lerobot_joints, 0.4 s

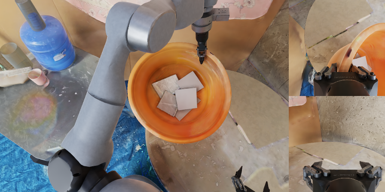R joints -104 73 32 128 14 -14 -1, 427 -221 138, 96 14 -24, 14 -99 -2, 102. L joints 120 79 -30 -55 -106 22 68, 638 233 301, 10 -24 -96, -85 -53 5, 27. Camera 59 57 960, 35 32 -88, 68 -74 0
{"right_j1.pos": -104.2, "right_j2.pos": 73.4, "right_j3.pos": 31.9, "right_j4.pos": 127.7, "right_j5.pos": 14.1, "right_j6.pos": -13.5, "right_j7.pos": -1.5, "right_grip.pos": 100, "left_j1.pos": 119.6, "left_j2.pos": 78.6, "left_j3.pos": -29.6, "left_j4.pos": -54.9, "left_j5.pos": -105.7, "left_j6.pos": 21.7, "left_j7.pos": 68.2, "left_grip.pos": 26}

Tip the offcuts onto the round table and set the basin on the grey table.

{"right_j1.pos": -104.2, "right_j2.pos": 73.4, "right_j3.pos": 31.9, "right_j4.pos": 127.7, "right_j5.pos": 14.1, "right_j6.pos": -13.5, "right_j7.pos": -1.5, "right_grip.pos": 100, "left_j1.pos": 112.9, "left_j2.pos": 79.8, "left_j3.pos": -37.3, "left_j4.pos": -60.0, "left_j5.pos": -96.1, "left_j6.pos": 13.3, "left_j7.pos": 61.1, "left_grip.pos": 0}
